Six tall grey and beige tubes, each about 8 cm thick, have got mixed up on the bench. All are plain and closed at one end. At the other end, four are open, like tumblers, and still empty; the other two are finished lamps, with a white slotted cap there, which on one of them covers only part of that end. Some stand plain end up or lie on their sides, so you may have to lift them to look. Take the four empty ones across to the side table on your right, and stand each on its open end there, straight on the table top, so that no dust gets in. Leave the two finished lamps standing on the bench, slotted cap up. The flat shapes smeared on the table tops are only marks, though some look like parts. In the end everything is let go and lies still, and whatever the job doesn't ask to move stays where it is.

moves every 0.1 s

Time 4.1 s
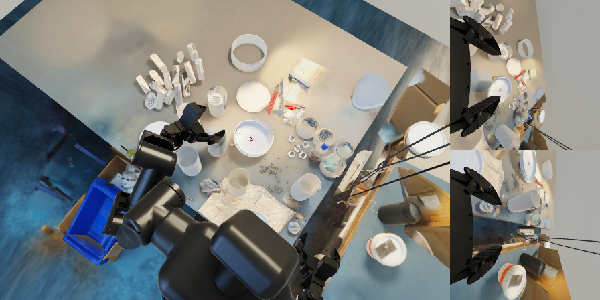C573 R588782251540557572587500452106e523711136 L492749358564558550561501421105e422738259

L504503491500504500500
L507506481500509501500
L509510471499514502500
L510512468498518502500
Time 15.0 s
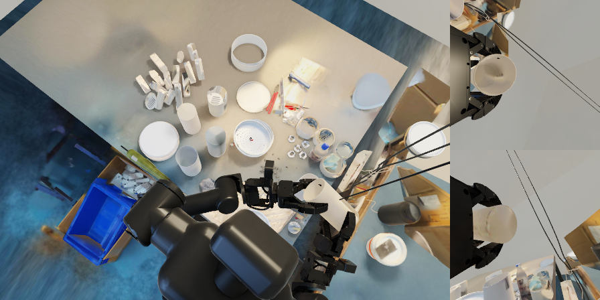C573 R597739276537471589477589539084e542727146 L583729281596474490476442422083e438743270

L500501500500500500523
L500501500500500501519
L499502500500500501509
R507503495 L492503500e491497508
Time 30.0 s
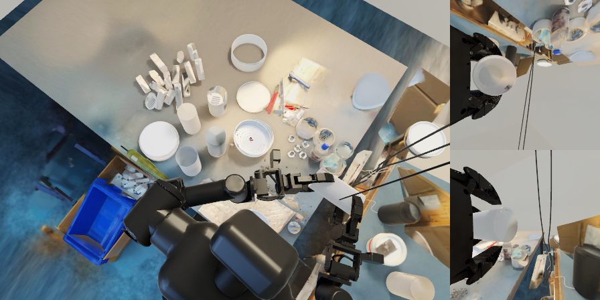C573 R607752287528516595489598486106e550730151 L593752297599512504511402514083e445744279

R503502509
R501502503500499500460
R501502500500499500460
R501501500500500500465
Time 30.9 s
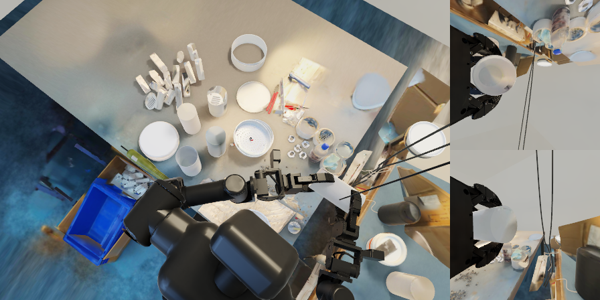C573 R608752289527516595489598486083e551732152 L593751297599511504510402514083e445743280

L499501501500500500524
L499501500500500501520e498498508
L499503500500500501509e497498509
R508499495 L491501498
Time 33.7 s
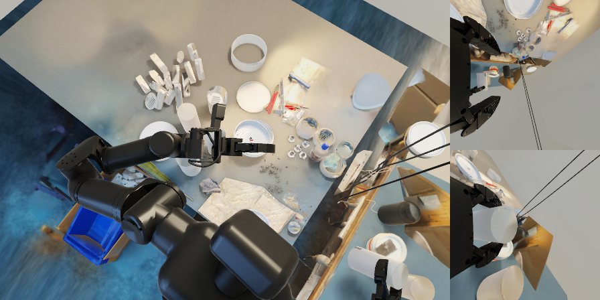C573 R638758229543535583564553444083e549700126 L537720319594534505534410473105e395705295

R512504470493500488490 L471511519513501509500
R512505470493500488490 L471513519513501509500
R512505470493499488490 L473515518513502510500
R512506470493500488490 L474516517513502509500
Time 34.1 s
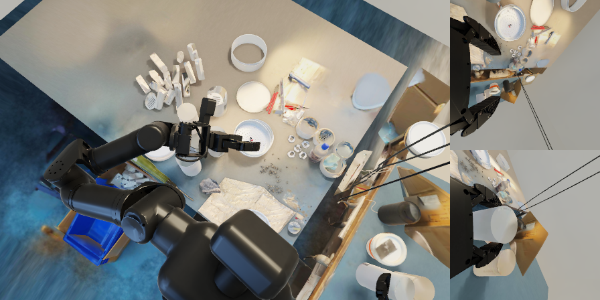C573 R643761216549536580574532441083e546698126 L523727327588547511546426451105e391701289

R512507470493500488490 L475517516513502509500
R511508472493500488490 L476519515513502509500
R511510472493500489490 L479520514513503508500
R510509473493499489490 L479521513512503508500
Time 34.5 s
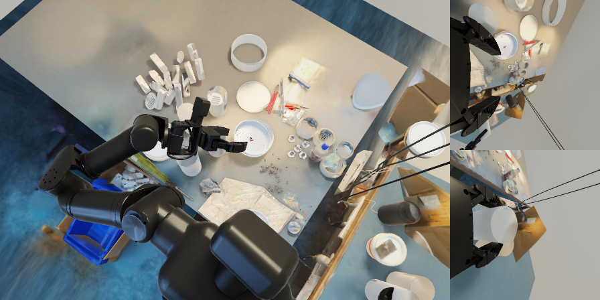C573 R646764206553536577578514439083e543699126 L514735333582555518552443437105e389701285

R511510474494500490490 L480522512512502508500
R511512475496500492490 L481523511513502508500
R510514476498500496490 L483523508513504508500
R510515477 L483522508513504508500
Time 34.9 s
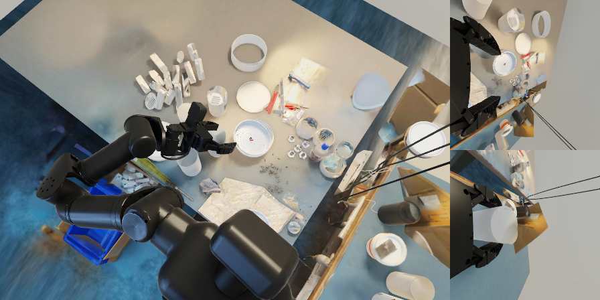C573 R650769194556535575580501440083e544703128 L503746340574561529556468424105e388702279

R509517479e504516508 L484523508512503508500
R509519481e505518510 L485524507512503508500
R509520483 L487525506512504508500
R508521486 L488525505511504507500
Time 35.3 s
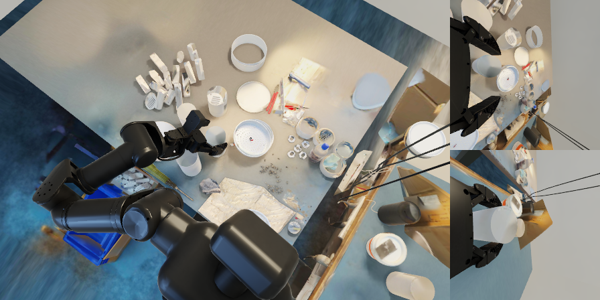C573 R653777186556535575580501440083e546709131 L494756346566564539556493418105e387701274

R505513493 L495516499505503503500e499501493
R504510497 L498516498501501501500e501503496
R502510498 L498516503
R502512498 L499515502501502499500
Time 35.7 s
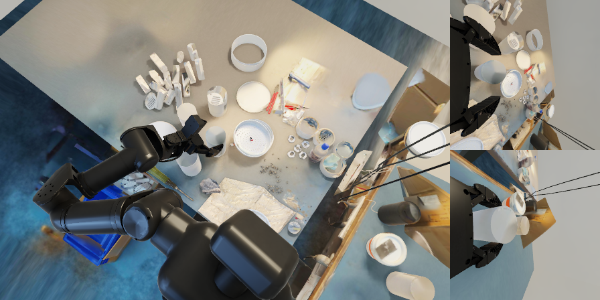C573 R654783184556535575580501440083e548713134 L491763348564564542556499417105e387701272

R502509499 L499513501
R502507499 L501511499500501500500
R502505499 L502509500
R502504500 L503506499
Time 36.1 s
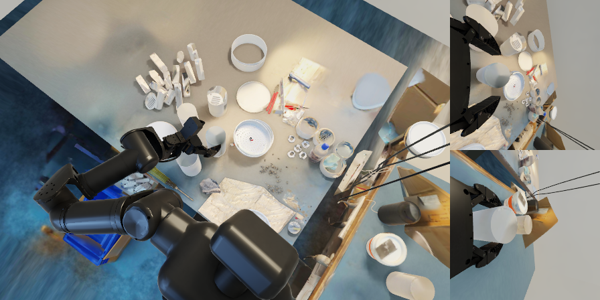C573 R654786184556535575580501440083e549715135 L489768349563565542556500417105e387701272

R501503500 L504504500500502499500
L505502499
R501502500 L506502498
R501503501 L506503499
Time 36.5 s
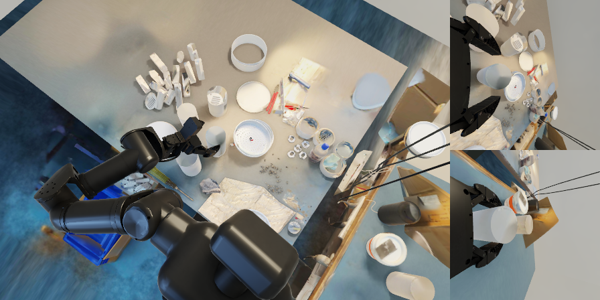C573 R654787183556535575580501440083e550716136 L488770350563565542555500417105e387701272

R501504501 L506504499
R501503501 L507502499
R500502500 L507499498
R499502500 L506498498
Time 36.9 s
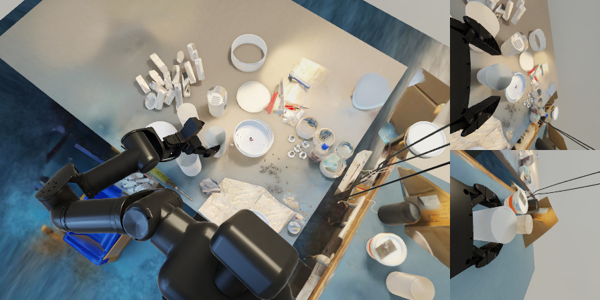C573 R655787184557534575580501440083e550717137 L488771350563565542555500416105e387701273

R499502500 L506498498
R499502499 L506498498
R499502499 L506498498
R499502500 L505499498
R499502500 L503499499
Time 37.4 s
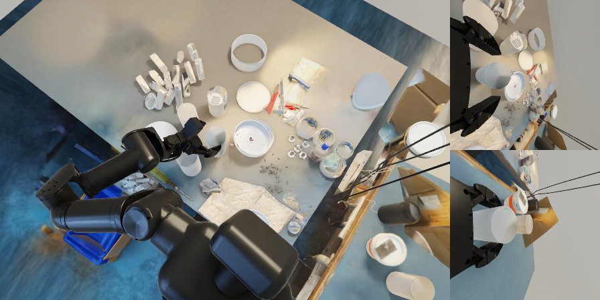C573 R655787184557534575580501440083e550717137 L490771350564564541554500416105e387701273

R499502500
R499502500
R499502500
hold
R499502499500500500524 L503508502
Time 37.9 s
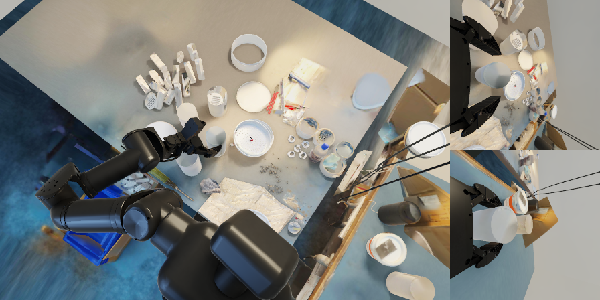C573 R655787184557534575580501440084e550717137 L490771350565564541554500416105e387702274

R499501499500500500524 L505517504
R500499499500501499520 L506526505
R501497500500500499509 L507529505
R499491498 L507526504
